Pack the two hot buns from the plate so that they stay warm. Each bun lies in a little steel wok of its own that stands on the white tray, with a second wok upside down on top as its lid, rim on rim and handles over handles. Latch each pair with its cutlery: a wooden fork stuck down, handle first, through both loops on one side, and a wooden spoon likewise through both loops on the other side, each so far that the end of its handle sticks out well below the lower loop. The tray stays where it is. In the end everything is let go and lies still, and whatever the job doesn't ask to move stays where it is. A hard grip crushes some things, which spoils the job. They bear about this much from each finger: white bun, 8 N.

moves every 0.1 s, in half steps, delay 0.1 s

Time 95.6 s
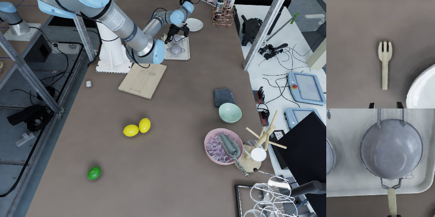C556 R507732559456590504492500400010 L547736683470587462579500438032

R528552499
R520536500
R512522501
R506512501
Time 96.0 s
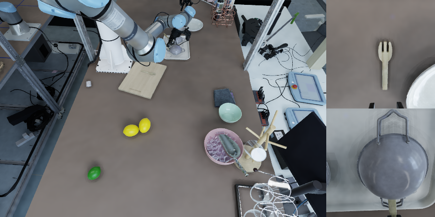C556 R511739559456590504492500400010 L547736683470587462579500438032

R504506500
hold
hold
hold
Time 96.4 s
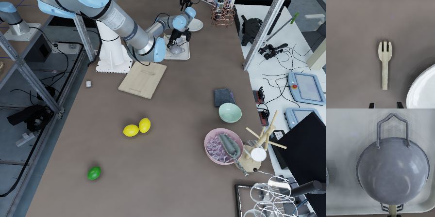C556 R511740559456590504492500400010 L547736683470587462579500438032

hold
hold
R498500502500498500516
R498500500500498500516
R498500500500500500516
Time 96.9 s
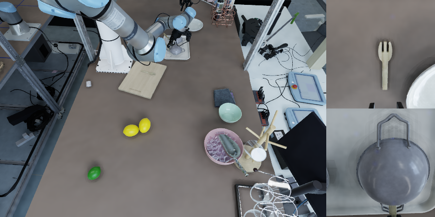C556 R511740559456590504493500400010 L547736683470587462579500438032

R498500500498500500516
R498500500498500500512
hold
hold
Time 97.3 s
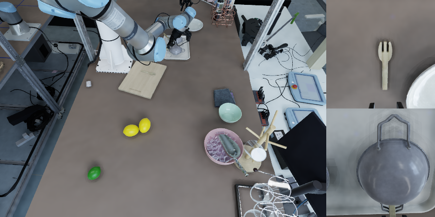C556 R512740559456590503493500400026 L547736683470587462579500438032

hold
hold
hold
hold
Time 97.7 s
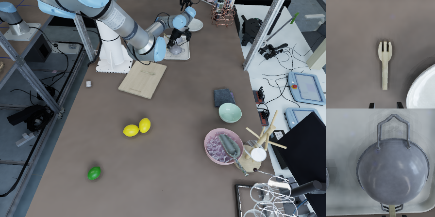C556 R511740559456590503493500400026 L547736683470587462579500438032

hold
R506474499 L502524500
R514448498 L504550502
R494424464502504500500 L506580499
R478408430502508502500 L504604496
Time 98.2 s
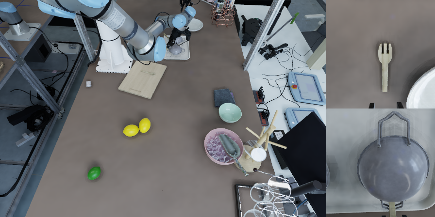C556 R511738559455589503493499400026 L547738683470587462579500438032

R448426389503514506500 L501600494
R422448358503518508500 L497590494
R404472342503522512507 L497564494
R391488333504526514507 L498540496
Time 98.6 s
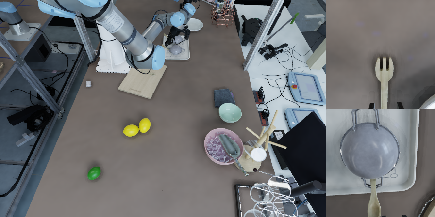C556 R507729551454589505490501401026 L548748683470587462579500438032

R384500328504528516507 L498524496
R382506326504528516507 L498512498
R380508328504528516500 L498508498
R381510330504526516500 L500504498
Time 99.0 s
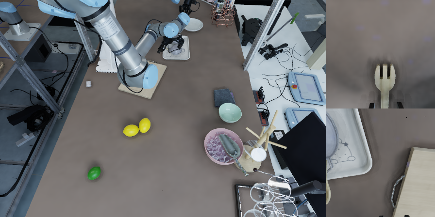C556 R494729531450586511480501402033 L547753683470587462579500438032

R386508343502522514500
R394508357501518512500
R412506381501514510500
R429506403501510508500
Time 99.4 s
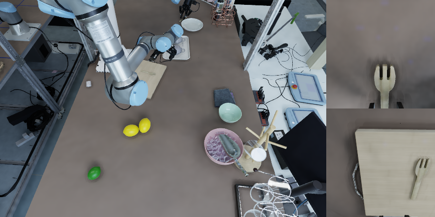C556 R479730510446582518469501405033 L547753682470587462578500438032

R453502435500506504500
R469502459
R483500478
R491500487
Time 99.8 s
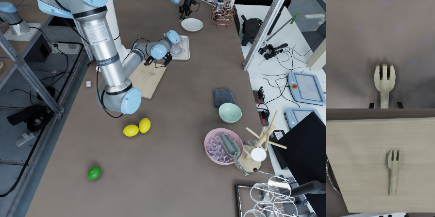C556 R472731501445581520466500406033 L547753682470587462579500438032

R495500492
R498500496
hold
hold
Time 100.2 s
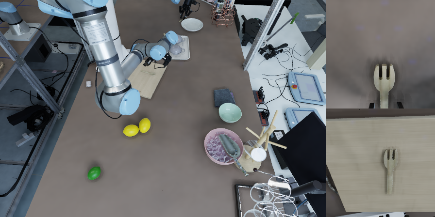C556 R471731500445581520466500406033 L547753682470587462578500438032

hold
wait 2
L500502502500500500490
L500502500500500500490
L500504500500500500490
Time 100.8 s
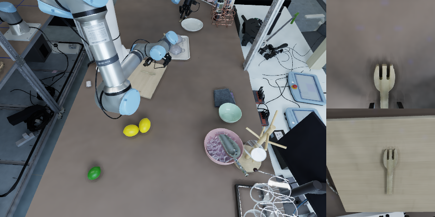C556 R471731500445581520466500406033 L547753682470587462578500438032

L500504500
L500504500
L500504498
L500506498
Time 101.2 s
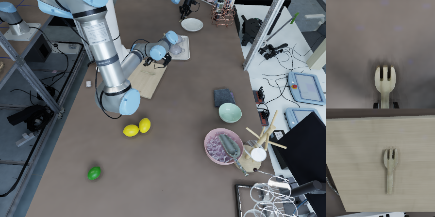C556 R471731500445581520466500406033 L547754683470587462579500438022

L500506498
L500506498
L500506496
L500506496
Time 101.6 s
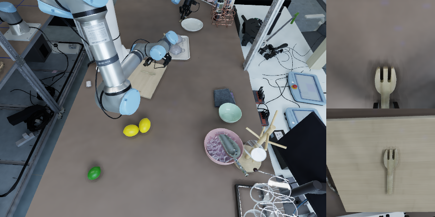C556 R471731500445581520466500406033 L547754683470587462579500438022

L500506496
L500506498
L498508498
L498508498
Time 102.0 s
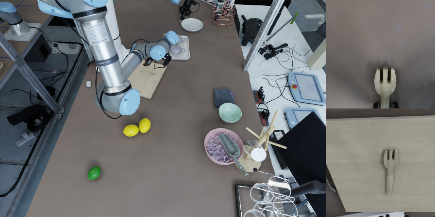C556 R471731500445581520466500406033 L547755683470587462579500438022

L498508498
L500500500
hold
L500498500
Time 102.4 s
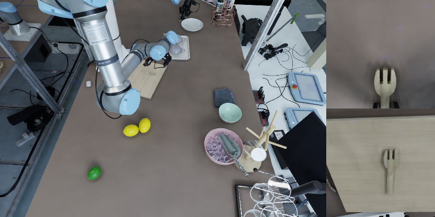C556 R471731500445581520466500406033 L547755683470587462579500438023

L500496500
L498494500
L498494500
L500496500500500500478
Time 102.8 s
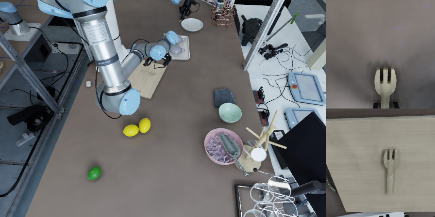C556 R471731500445581520466500406033 L547754683470587462578500438022

L500498500500500500478
L500498500500500500478
hold
L500500500500500500486
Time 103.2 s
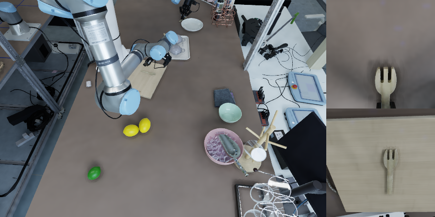C556 R471731500445581520466500406033 L547754683470588462578500438014

L500500500500500500486
L500500500500500500486
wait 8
L500470496
L499440492500502498490
L496412446501512494490
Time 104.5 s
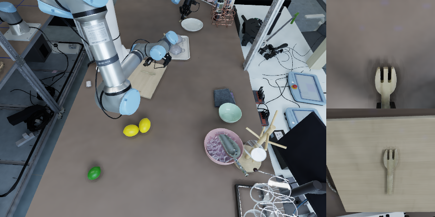C556 R471731500445581520466500406033 L547753683470588462578500438014

L491394404503524488490
L486398359504538483490
L483406327506548479490
L478420303508560477490
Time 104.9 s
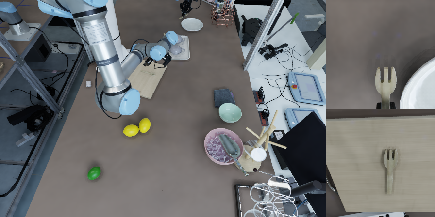C556 R471731500445581520466500406033 L547743676471589464575498433014

L479428293509568475490
L478434285509574475490
L480436281512578477490
L478438281512580479490
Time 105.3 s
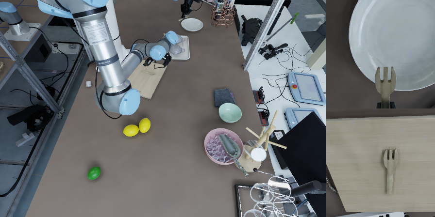C556 R471731500445581520466500406033 L545733649472593476552494415014

L478440281512580483490
L478440281510578485490
L478442281511574489490
L479450293509564491490
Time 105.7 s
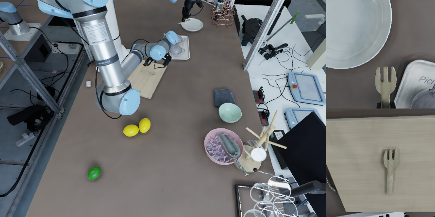C556 R471731500445581520466500406033 L543725622474596490521495402014

L480458303509556493490
L483482343506540495490
L487504381504528498490
L489512423504516500490
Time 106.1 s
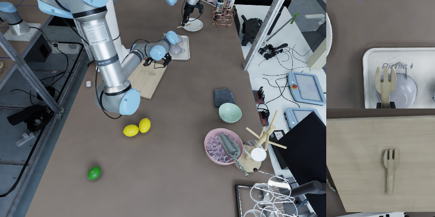C556 R471731500445581520466500406033 L541721601476597499499498400014

L493514454502510500490
L495510476
L499506488
L499504494
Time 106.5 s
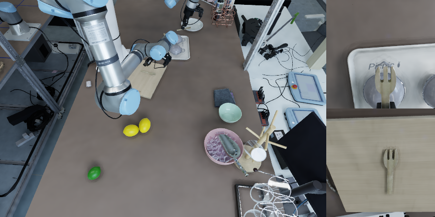C556 R471731500445581520466500406033 L540722592476597501492499400014

L500502496
L500502496
hold
hold
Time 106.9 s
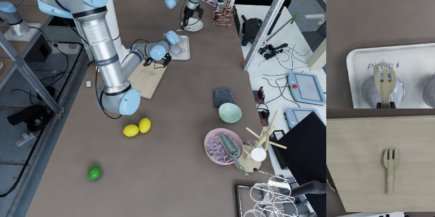C556 R471731500445581520466500406033 L540722592476597502491499400014

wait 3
L512510501498500478490
L526522499495500456490
L538530498494498426490
L546536497490498405490
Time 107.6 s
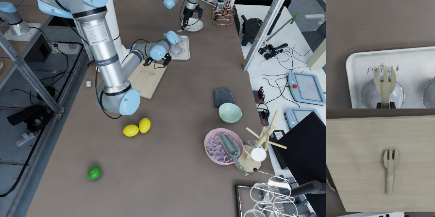C556 R471731500445581520466500406033 L542723591484599501491500400014

L552536494488498393490
L551532492486498387490
L547526491487498399490
L543520491489498415490
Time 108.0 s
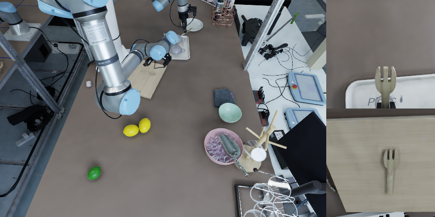C556 R471731500445581520466500406033 L547729592520598499490501400014

L529512493491498441490
L518506496494500462490
L500522500496500480490
L484538504499500490490
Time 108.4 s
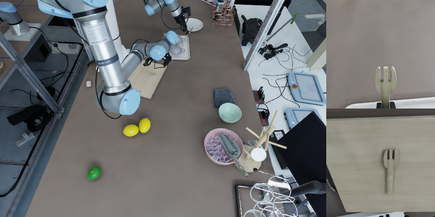C556 R471731500445581520466500406033 L552731590552585495491499400014

L474552505
L470560505
L472556505
L474550505
